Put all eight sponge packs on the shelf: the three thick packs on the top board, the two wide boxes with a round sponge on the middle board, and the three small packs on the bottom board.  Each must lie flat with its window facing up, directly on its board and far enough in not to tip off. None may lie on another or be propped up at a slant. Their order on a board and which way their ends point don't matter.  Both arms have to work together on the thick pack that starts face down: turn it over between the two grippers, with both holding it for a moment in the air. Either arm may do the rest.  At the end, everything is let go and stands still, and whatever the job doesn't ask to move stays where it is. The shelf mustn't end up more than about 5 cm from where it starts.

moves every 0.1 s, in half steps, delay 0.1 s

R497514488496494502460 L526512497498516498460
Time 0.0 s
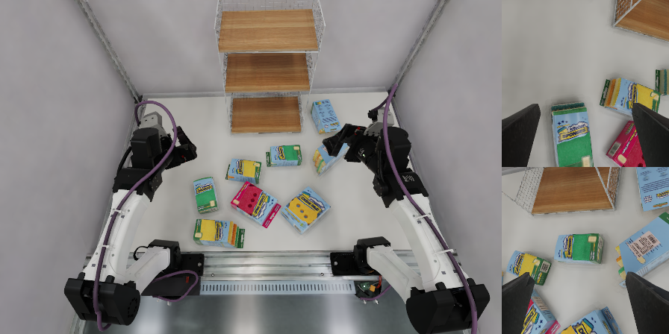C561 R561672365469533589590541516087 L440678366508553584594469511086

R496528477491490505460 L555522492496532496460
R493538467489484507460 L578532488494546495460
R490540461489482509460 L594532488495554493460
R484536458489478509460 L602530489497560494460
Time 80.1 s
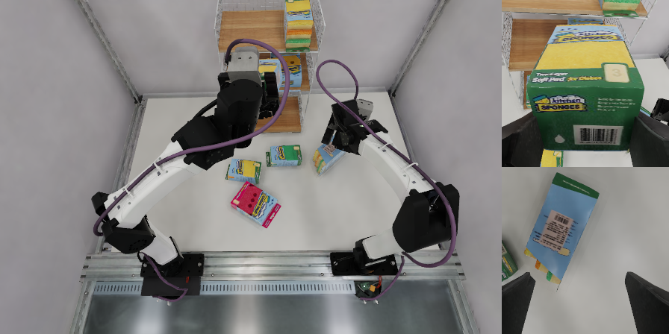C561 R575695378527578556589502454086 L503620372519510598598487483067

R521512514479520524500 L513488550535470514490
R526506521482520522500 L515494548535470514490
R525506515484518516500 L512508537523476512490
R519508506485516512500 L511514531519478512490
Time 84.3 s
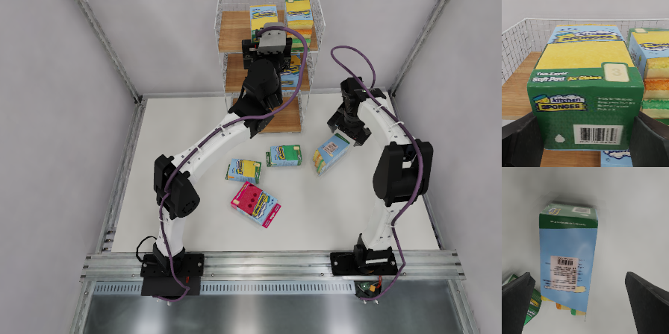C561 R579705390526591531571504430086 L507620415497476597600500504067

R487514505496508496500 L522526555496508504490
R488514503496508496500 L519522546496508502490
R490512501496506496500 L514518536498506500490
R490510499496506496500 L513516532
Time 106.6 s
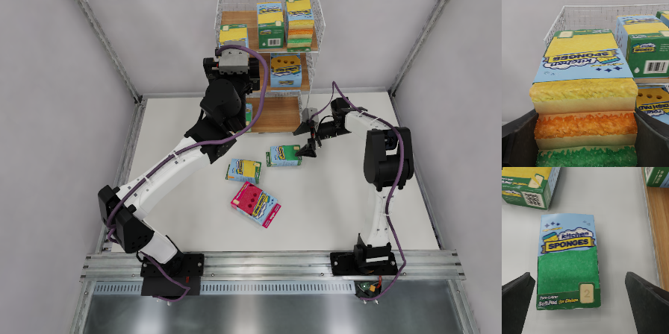C561 R534714393407536501500496600086 L487618392500481598600502500069

R496508477491494509500
R496506479489496511500
R496506479487498511500
R496508481485498510500
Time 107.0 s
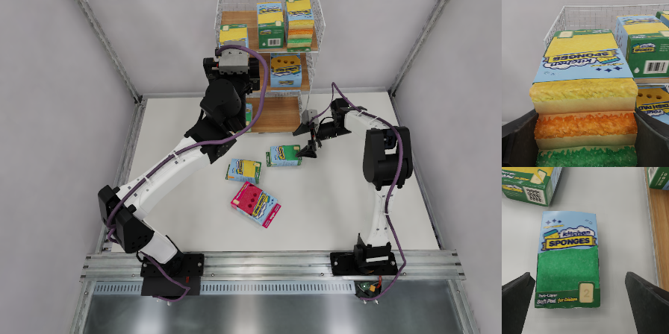C561 R534714392407536500498495600086 L487618392500481598600502500069

R498506484487500509500
R498506486489500507500
R499500492493500505500
R499500492
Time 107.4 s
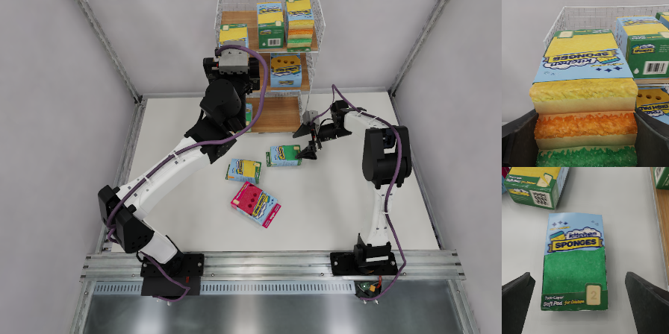C561 R533714391405532498498499600086 L487618392500481598600502500069

R499502494
R500504496
R500506498
R500506498
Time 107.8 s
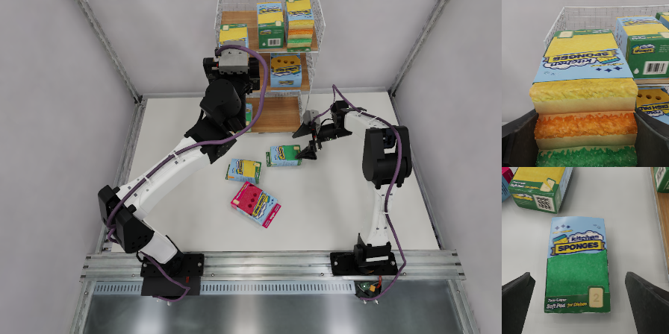C561 R533714390405531498498500600086 L487618392500481598600502500069

R500506498
R500504498
hold
hold
hold
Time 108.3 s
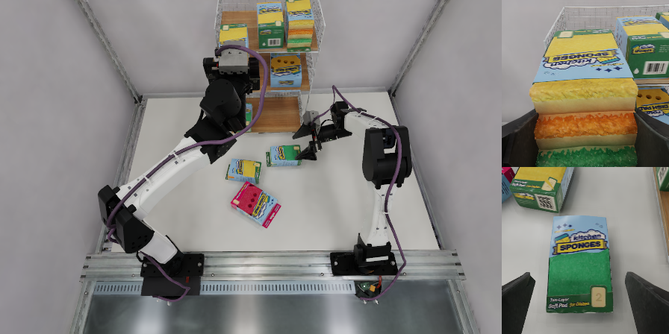C561 R533714390405531497498501600086 L487618392500481598600502500069

hold
R504512500 L501500528506500499490
R508524499 L502502559514500499490
R508526499500498498500 L501504564514500499490
R508528501 L507514585510502503490
R506524505506498499500 L514514594503504506490
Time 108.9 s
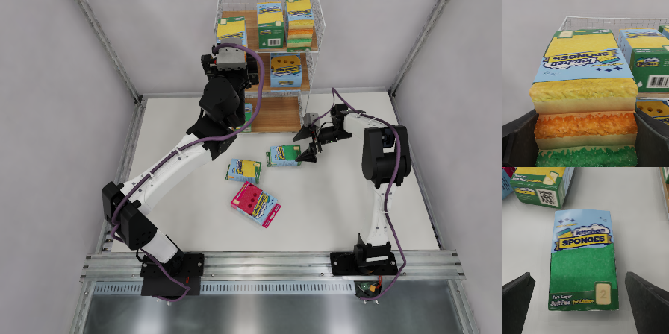C561 R534719389405531497497504600086 L485618399498476597600499502069

R504518504506498499500 L514502596504504504490
R504520504508498499500 L516494598504506502490
R504524504508500499500 L510500598502506502490
R503526506506500499500 L512506594500506502490
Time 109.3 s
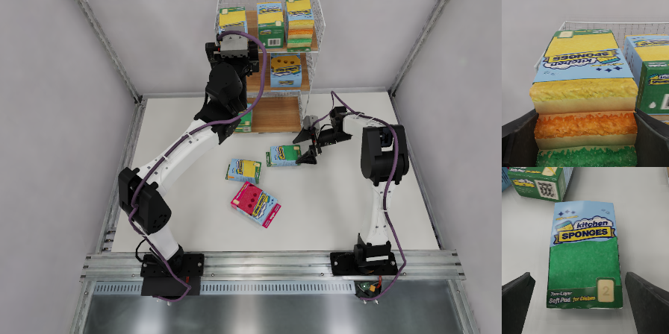C561 R534721388405531496497504600086 L486617412498473596600500502069

R503518508508500499500 L513514570498506504490
R503516512508500499500 L514522560496506504490
R503518510508500499500 L512524554496506504490
R503520508506500499500 L510518553496506502490
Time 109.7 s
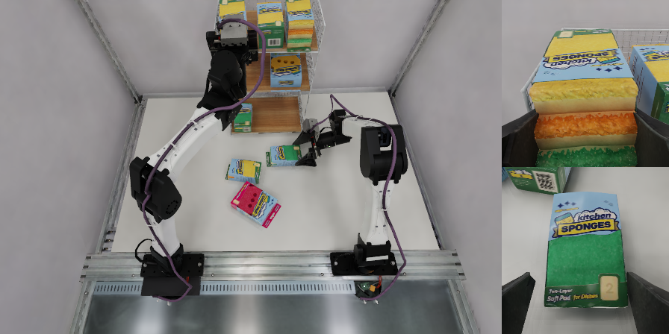C561 R534724388405531496497503600086 L487618421498473596600500502069

R503520506 L509520549496504504490
R503518506 L503524547496504504490
R503514508506500499500 L502524540496502504490
R503512508506500499500 L504522537
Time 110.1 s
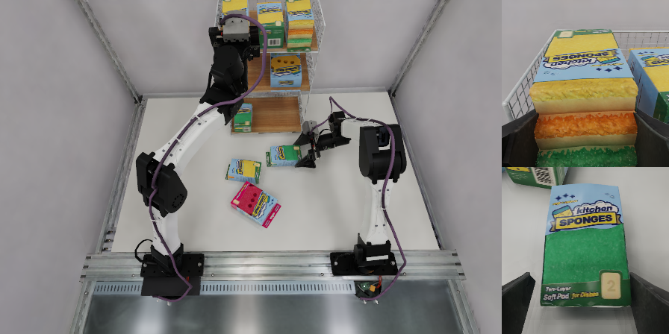C561 R534727388405531496497503600086 L487619425499474596600500501069

R503514508506500499500 L504520537
R503514506506500499500 L504520537
R503514506506500499500 L502520536
R503510506506500499500 L501520532
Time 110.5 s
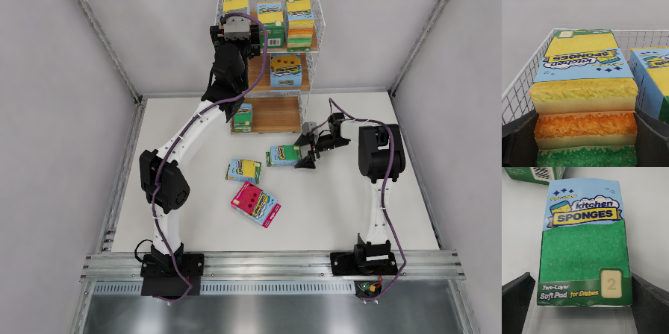C561 R534729388405531496497503600086 L488620428499474596600500501069

R503506508506500499500 L501518526
R503504506506500499500 L502516520
R503502506506500499500 L502512518
R503502506 L500512518
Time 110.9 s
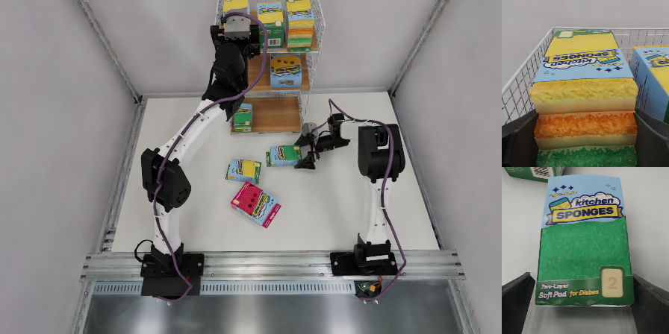C561 R534729388405531496497503600086 L488621429500474597600500501069

R503502506 L500514516
R503502506 L501514512
R502502504 L501508506
hold
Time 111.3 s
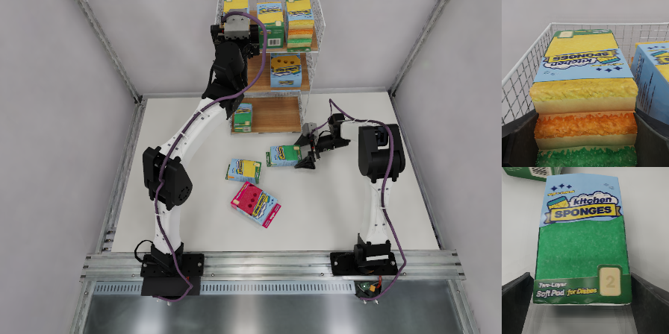C561 R534729389405531497497501600086 L488623431500475597600501500069

L500496498
hold
L500496498
L498496498
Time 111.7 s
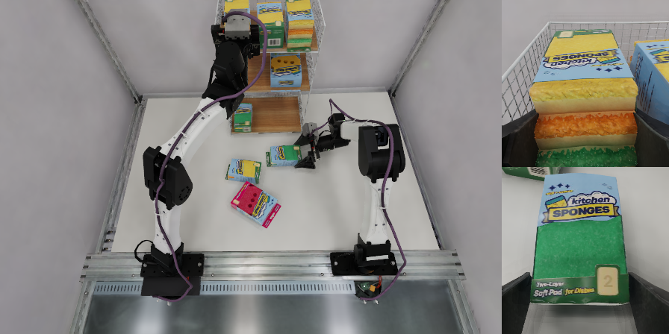C561 R534730389405531497497501600086 L488623431501475597600501500069

L498496498
L498496498
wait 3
R500498500500500500460 L498498500500500500514
R500498500500500500460 L498498500500500500511
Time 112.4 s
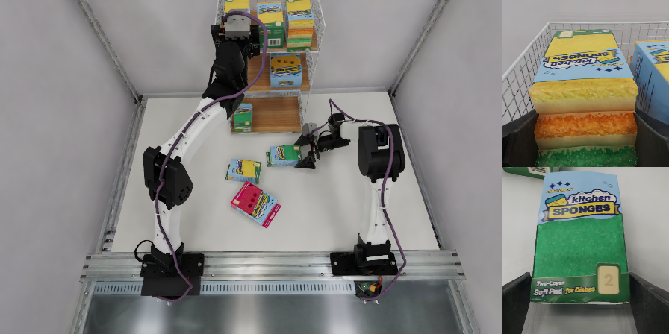C561 R535730389405532497497500600074 L488623431501475597600501500069

R500498500500500500460 L498498500500500500510
R500498500500500500460
R500498500500500500460
R500498500500500500460
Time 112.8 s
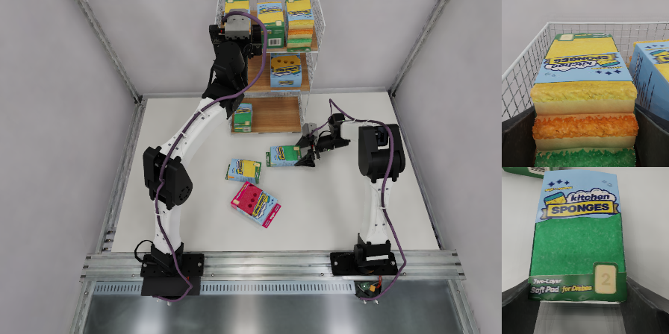C561 R535730389405532497497500600068 L488623431501475597600501499080

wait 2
R502468498500502500490 L498490486
R504438498500504500490 L499484474
R506412497 L498478464
R517410490500516502490 L493474437
R528422487500526502490 L492476409
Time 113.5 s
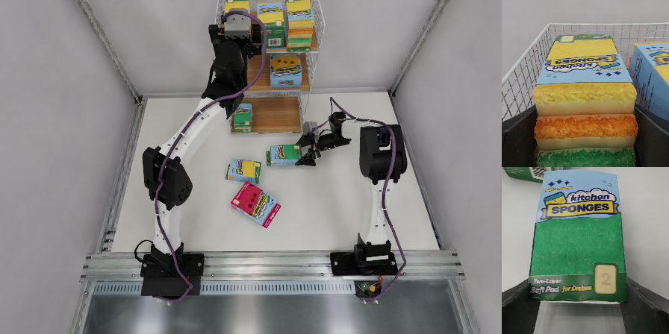C561 R535724388405532498498500600068 L488621430501475597600501499080

R534446485500530502490 L496486401500502502500
R536460498502534502490 L494508407499512506500
R535466508506536501490 L491536419499520512500
R531468509508534501490 L491556437496522516500
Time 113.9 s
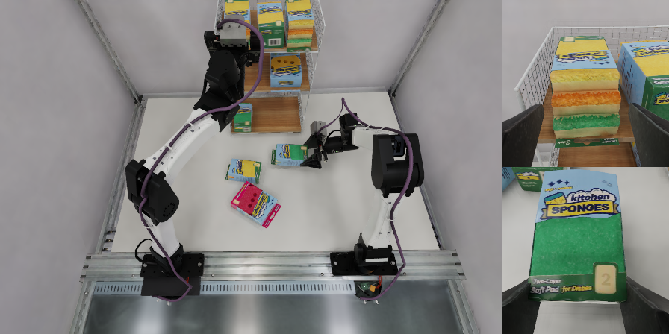C561 R541720382406533511513505599068 L486619415505476597600502495080

R531462513510536501490 L500566444498532518500
R532456518512538501490 L504570446500538520500
R528460517512534501490 L505564454500536518500
R526460521512536499490 L503562452500538518500
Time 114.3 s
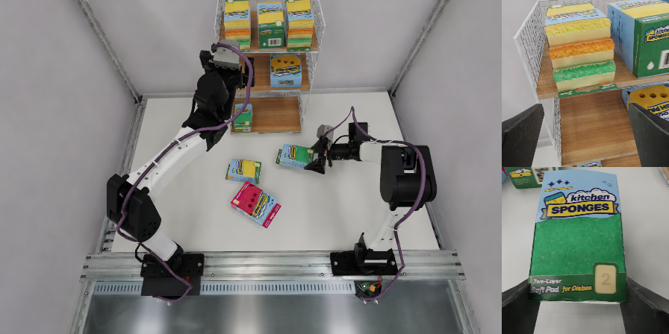C561 R545719378409534526529506595068 L485630407521481596598510480080

R522460522512540499490 L506562446502542518500
R518464520510536501490 L507562449502538516500
R514462524512538501490 L506568446502540518500
R509456531514540501490 L508566443502544518500
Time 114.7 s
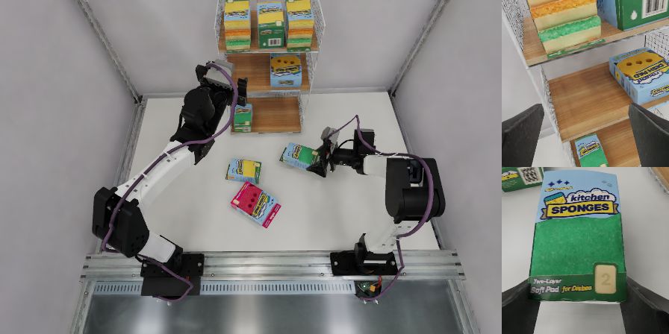C561 R548718377415535539544505590068 L484638400538484591592516465080

R507460527512536501490 L508566447500540518500
R499458528512538501490 L506570444500542518500
R490456533514540501490 L509572439500544518500
R489460529512536501490 L508572445500540518500
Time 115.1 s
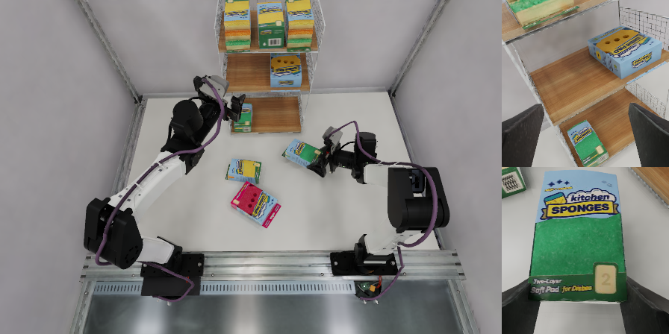C561 R549716378423536553558505582068 L483647393555488583583522448080

R486460533514540501490 L506576440500542520500
R486456539514544501490 L507578436500544520500
R486458537514540501490 L506574442500540518500
R484456539516542504490 L505578438500542518500
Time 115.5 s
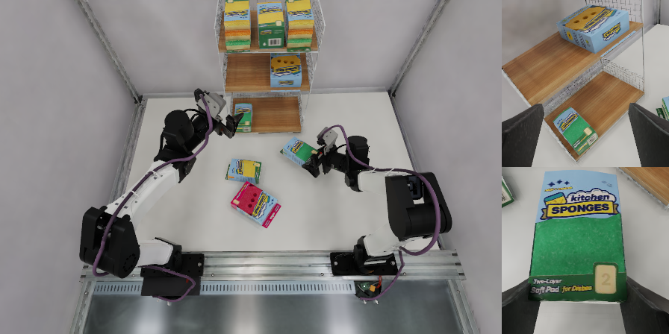C561 R545716378432538562569504573068 L482656386569495572570527434080

R487458543516546504490 L505582434500544520500
R490458539516542504490 L503578438500540518500
R488458539517546506490 L501582436498542518500
R490458541517548506490 L503586432498544520500
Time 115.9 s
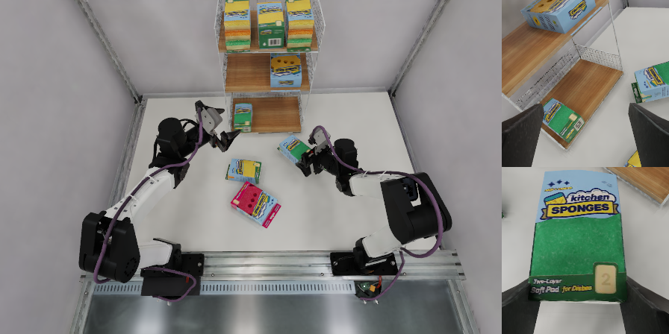C561 R542716379443540571579502562068 L481664380581500559556531423080

R492460539517544506490 L503584436496540518500
R492464541517546508490 L501592432494542519500
R493468546517550508490 L500598426492544521500
R491470543517546508490 L497594431492540519500
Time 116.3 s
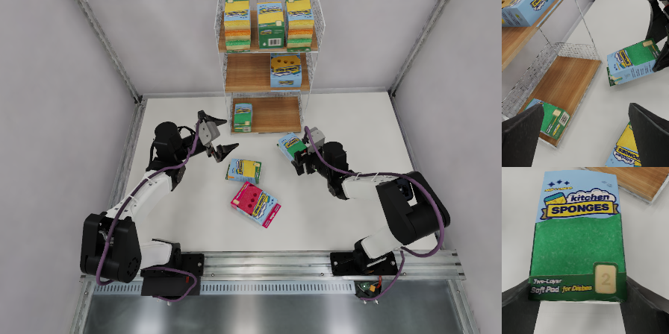C561 R539717380456541580588499548068 L481672373590506544539536415080

R487466545519546510490 L496602427490542521500
R486456553521550510490 L496608421488544521500
R486448555523546512490 L496604427486540519500
R482450554523546512490 L496610423484542520500
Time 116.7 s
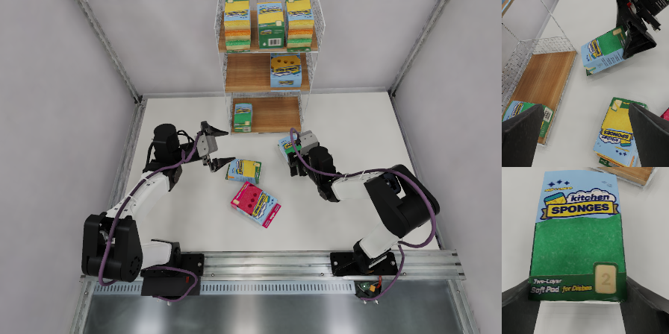C561 R536721382471543585594496534068 L480680366595515528520540411080

R489454549523546512490 L496608425482540518500
R487460547523546512490 L496600427484540518500
R490458539521536514490 L496568441487530511500
R492456537521534514490 L498552445489528507500
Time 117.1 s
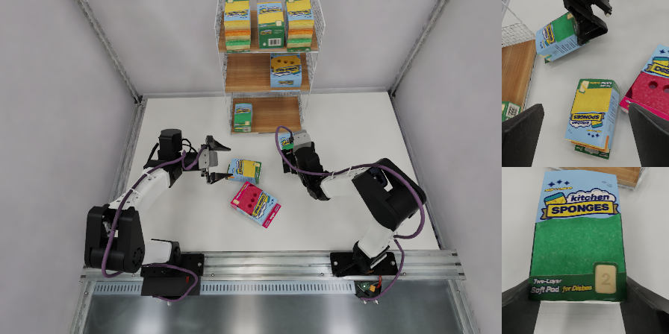C561 R534722384484542589598493520068 L479693360596526513502537407080

R494452538520532516490 L498544447489524505500
R488456537521530514490 L499542452490524503500
R487462531519526514490 L499538454488522503500
R489466527517522512490 L499532456488518501500
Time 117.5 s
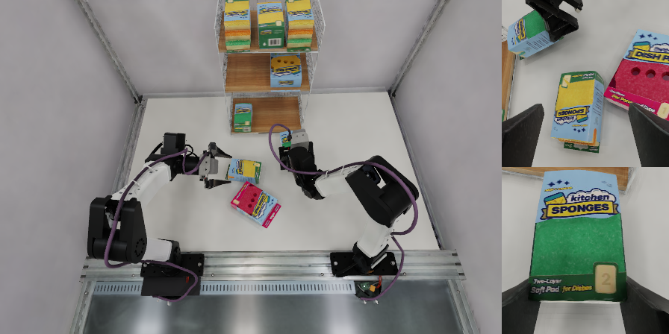C561 R534722386492539592599494511068 L478698356595531504492537408080

R491464525517520512490 L500526458488516499500
R489462527517520512490 L500524460488514499500
R487462527517520512490 L500524462486514499500
R487464525515518512490 L502522464486514499500
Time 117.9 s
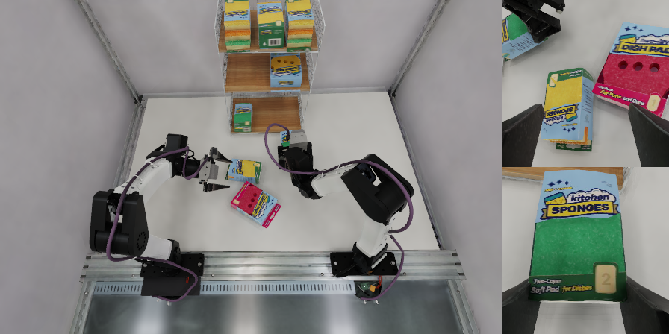C561 R533722387497538592600494506068 L478700354594533499486538408080

R490468521513516511490 L501518468486510499500
R494468519513514511490 L501512470486508497500
R494470517513512511490 L501508474486504497500
R492470517513510509490 L503508476486504497500
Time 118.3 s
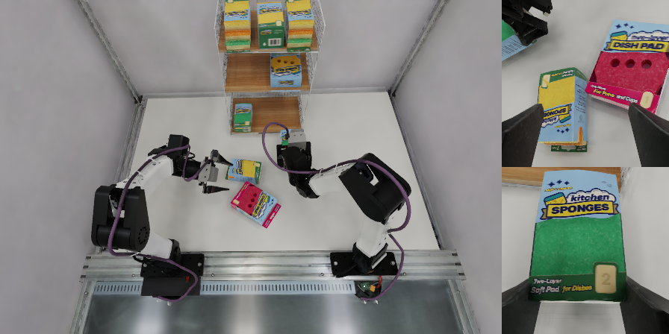C561 R533721387499537593600494503068 L478702352594534496483538409080

R492470517513510509490 L502508478487502495500
R490470517511508509490 L502508478487502495500
R493474513511506509490 L502506480487502495500
R495482510507504507490 L502506482488502495500
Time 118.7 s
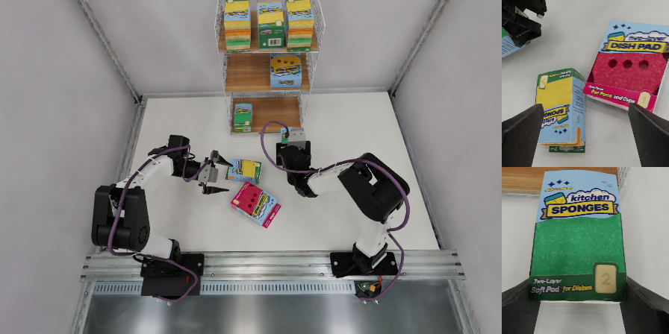C561 R532719389502534594600497499068 L478702351594533495482536408080

R498490504504502504490 L501504486490502497500
L501502490
L501502494
hold
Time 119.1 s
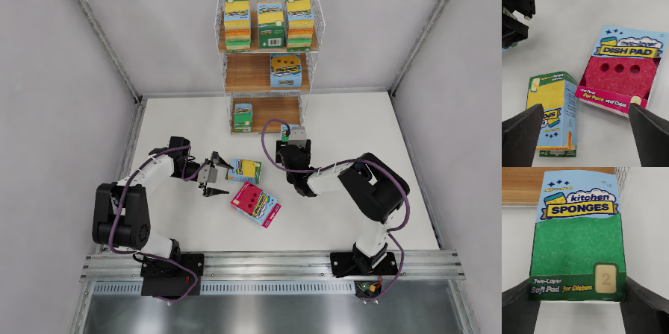C561 R532718389502532595600499498068 L478702350595532493482532407080

hold
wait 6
R501512528
R502522557
R503526563
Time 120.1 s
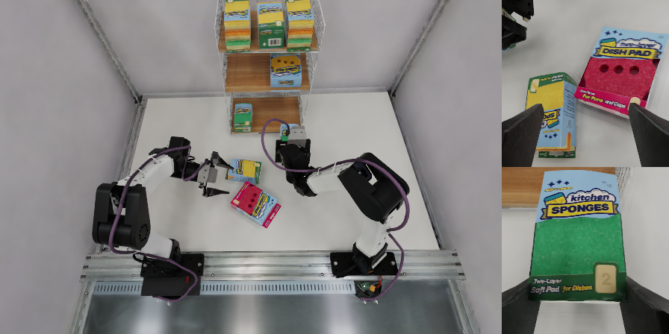C561 R530717392501532595600500498068 L478702350595532493482532407080

R510528574
R508520577
R502508579
R503512583498496496490
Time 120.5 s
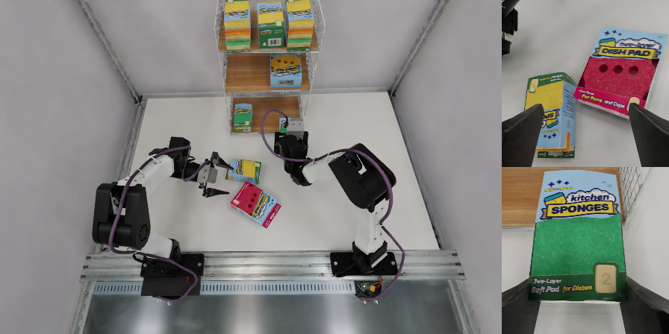C561 R531720404503532595600501497068 L478702350595532493482532407080

R506518575496494496490
R507522571495494493490
R510530557493494493490
R509534543493494491490
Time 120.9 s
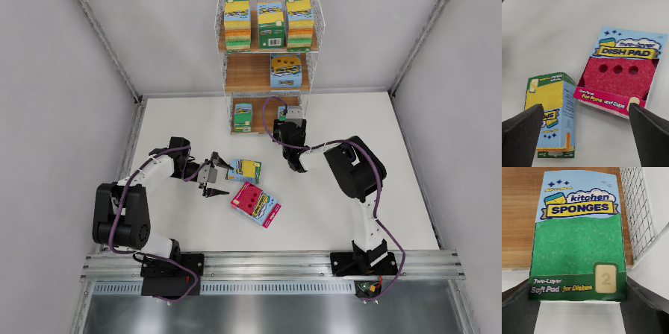C561 R531720416502531595600502497068 L478702350595532492482532407080

R509534533493496491490
R508530523493496493490
R508528519495496493490
R510524519495496493490
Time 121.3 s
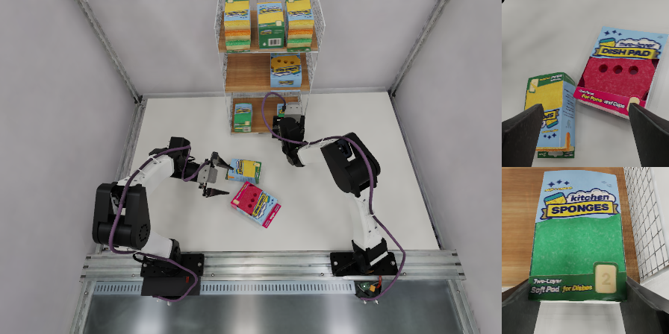C561 R530723420502532595600501498068 L478702350595532493482532407080

R512524519497498494490
R514524522497498494490
R512524519497498494490
R512524517496498496490
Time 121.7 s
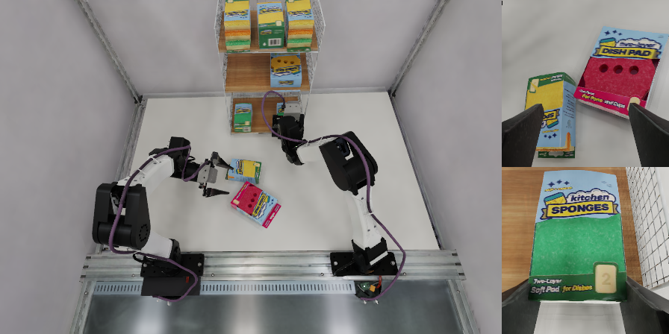C561 R530724423502532595600501498068 L478702350595532493482532407080

R513520511496498496490
R513518507494498495490
R512514505496498496490
R512514503496498496490
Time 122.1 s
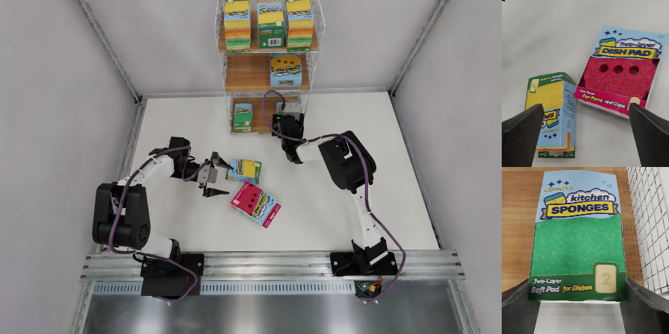C561 R530725424501532595600501498068 L478702350595532493482532407080

R512516503496498496490
R512516503496498496490
R512516501496498496490
R508512501
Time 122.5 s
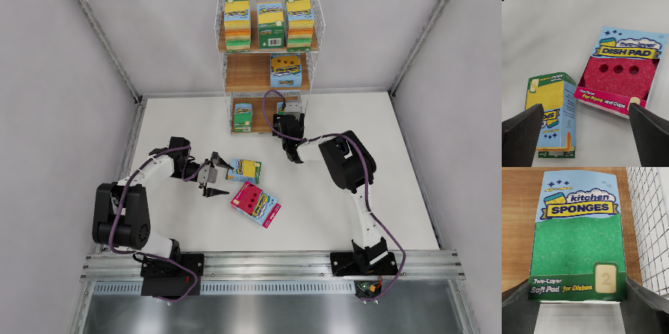C561 R531726425501532595600500499068 L478702350595532493482532407080

R504508498
R502508498
R500506498
R500506498
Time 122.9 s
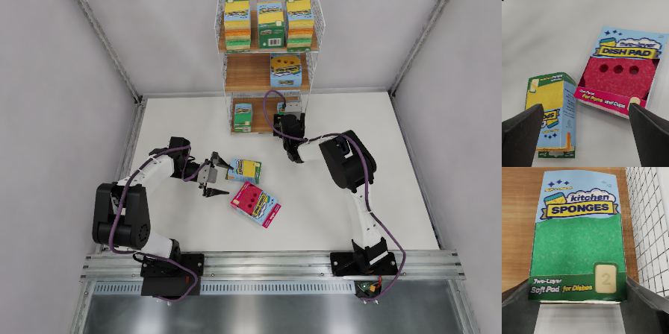C561 R532726425501533594600499499068 L478702350595532493482532407080

R500506498
R500504498
R500504498
R502504498
R502504498
R500504498
R500504498
R500504498
R500504498
R500504498
R502504498498500500514 L500504500500500500460
R502504498498500500511 L500510500500500500460
R500504498498500500510 L500514500500500500460
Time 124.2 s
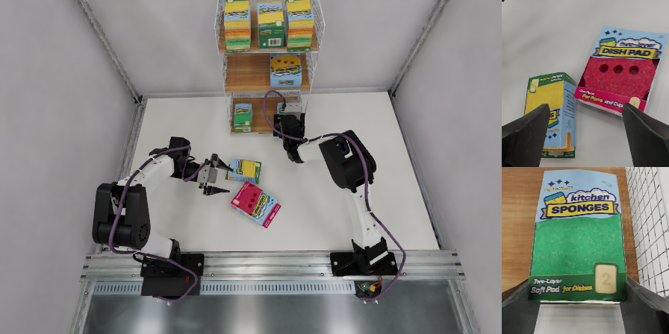C561 R532727425501533594600499499078 L478703350595532493482532407041

L500516500500500500460
R499478486 L500514502502500500463
R499470470 L500512502502500500480
R498464439 L500512504
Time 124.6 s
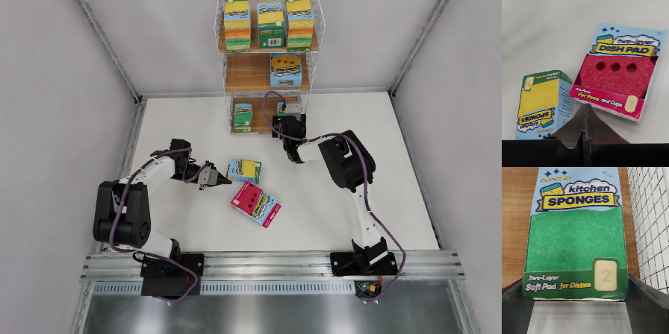C561 R532728424501534594600499499078 L478705349595532492482531407000

R501460418 L500512504
R494458423 L500510502
R486450424508498501500 L500510502
R484438428512498501500 L500510502
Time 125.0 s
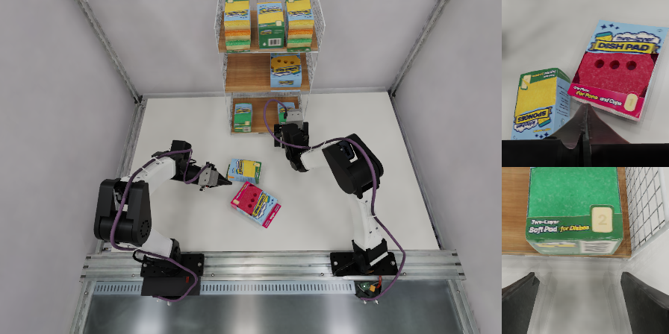C561 R533729411500539592600496502078 L478707349595532492482531407000

R486432424514498501500 L500510504
R480424425518496502500 L500510504
R478422425520494502500 L500510504
R480428421518492500500 L500510502
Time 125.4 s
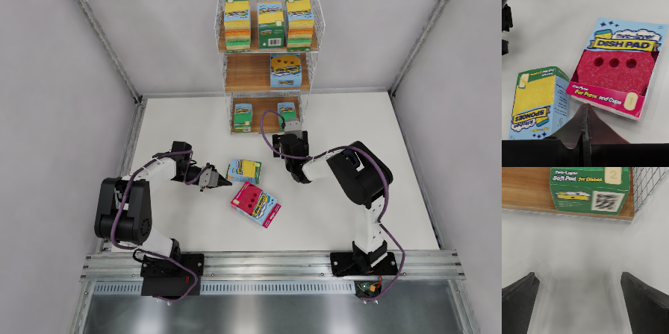C561 R531725398497539592600493506078 L478708349595532492482531407000

R480432419518490498500 L500510502
R480432419516490498500 L500510502
R480436419516490498500 L500508502
R481440417515490496500 L500510502
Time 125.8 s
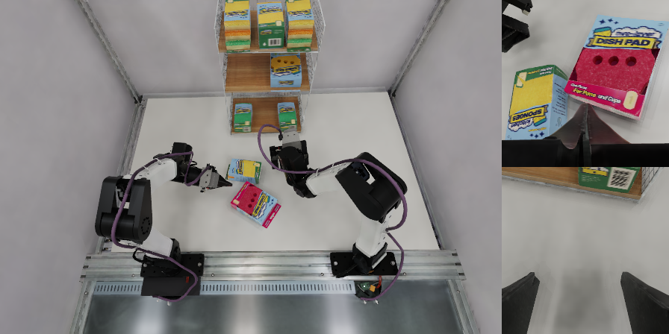C561 R527720384490537593599491514078 L478710349595532492482531407000

R485448416515488494500 L500510502
R487456414513488491500 L500510502
R489466410511488489500 L500510502
R489470410509488489500 L500510502
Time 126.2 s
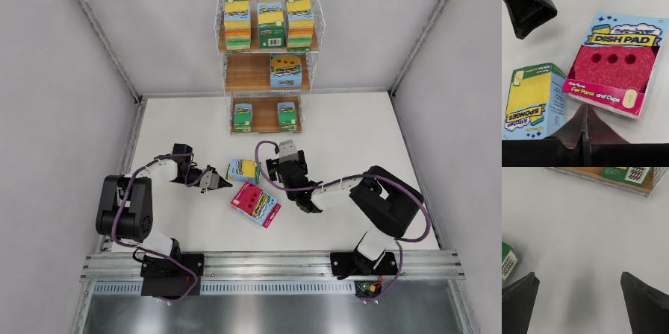C561 R523715371482533593597487523078 L478711349595532492482531407000

R489474410509488489500 L500510502
R491482411507490487500 L500510502
R493488411508488485500 L500510502
R493492411508488485500 L500510504
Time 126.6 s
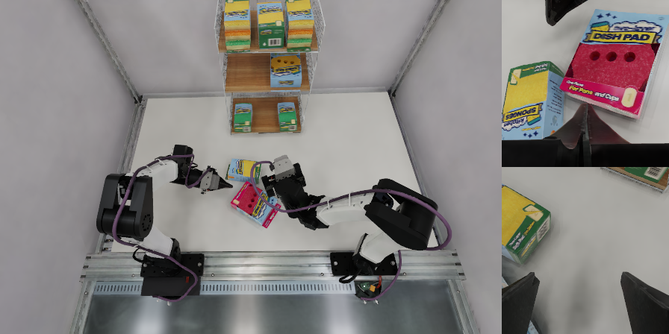C561 R518713356474532591593483533078 L478713349595532492482532407000

R495498411508488485500 L500510502
R495502415508488485500 L500510502
R496506421508488485500 L500510502
R504504444507494489500 L500506504
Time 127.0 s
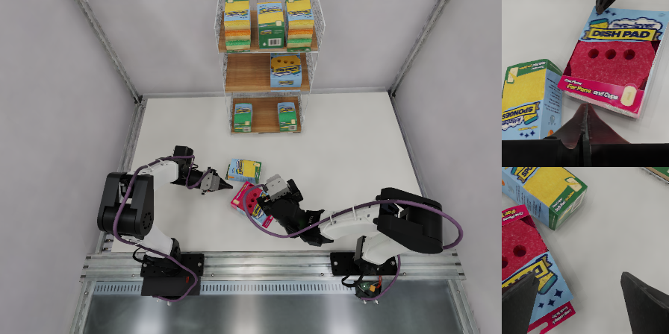C561 R514714342465533588586475544078 L478714349595532492482531407000

R507502456507498491500 L500506504
R506500462507500495500 L500504502
R504502462507498495500 L500504502
R504504466506498497500 L500504502
